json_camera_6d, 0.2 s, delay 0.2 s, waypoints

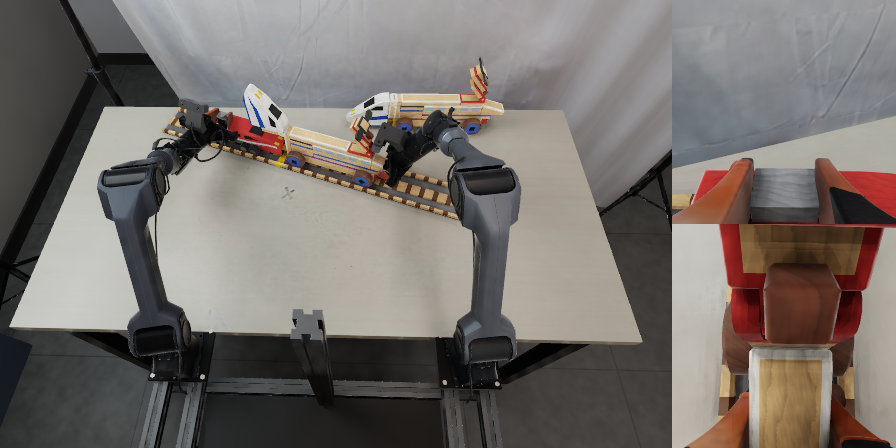R 124 -141 1059, -45 29 85, 35 -81 46, 31. L -307 -296 1112, 35 -65 67, 93 31 -19, 34. Camera 903, -2 -50 -86
{"right": {"position": [0.124, -0.141, 1.059], "rotation": [-0.820, -0.506, -0.267, 0.351, -0.814, 0.463], "gripper": 0.031}, "left": {"position": [-0.307, -0.296, 1.112], "rotation": [0.084, -0.694, -0.715, 0.932, 0.309, -0.190], "gripper": 0.034}}

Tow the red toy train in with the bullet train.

{"right": {"position": [0.155, -0.131, 1.058], "rotation": [-0.825, -0.500, -0.264, 0.348, -0.817, 0.460], "gripper": 0.018}, "left": {"position": [-0.321, -0.296, 1.115], "rotation": [0.077, -0.702, -0.708, 0.942, 0.284, -0.179], "gripper": 0.021}}
